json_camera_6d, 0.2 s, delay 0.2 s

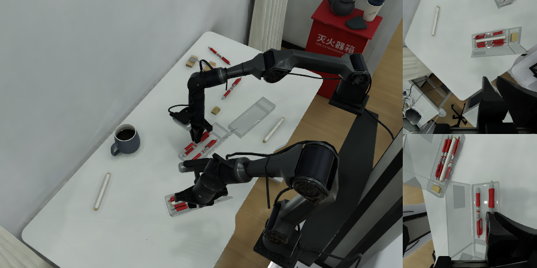R -19 18 1431, -1 87 49, -68 -37 63, 10. L -17 195 1105, -23 48 85, 95 -7 30, 23. Camera 1232, 0 -58 -82
{"right": {"position": [-0.019, 0.018, 1.431], "rotation": [-0.734, 0.330, -0.594, -0.679, -0.369, 0.634], "gripper": 0.010}, "left": {"position": [-0.017, 0.195, 1.105], "rotation": [-0.203, -0.877, 0.436, 0.951, -0.070, 0.302], "gripper": 0.023}}

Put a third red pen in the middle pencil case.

{"right": {"position": [-0.017, 0.019, 1.433], "rotation": [-0.730, 0.328, -0.600, -0.684, -0.362, 0.634], "gripper": 0.000}, "left": {"position": [-0.017, 0.195, 1.105], "rotation": [-0.203, -0.877, 0.435, 0.951, -0.070, 0.302], "gripper": 0.024}}
